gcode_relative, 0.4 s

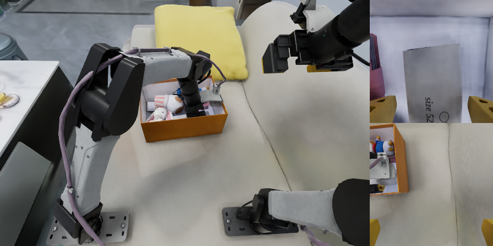R 271 -267 316, 48 2 -88, 3 -100 -1, 94. L 350 -81 44, -2 -25 -97, -99 -13 6, 66. Camera -51 -7 556, 58 -4 -81, -4 -100 2

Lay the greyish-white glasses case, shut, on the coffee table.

T2 G91 G1 X-2.7 Y-1.2 Z23.4 A-0.5 B0.0 C0.0 S57.7
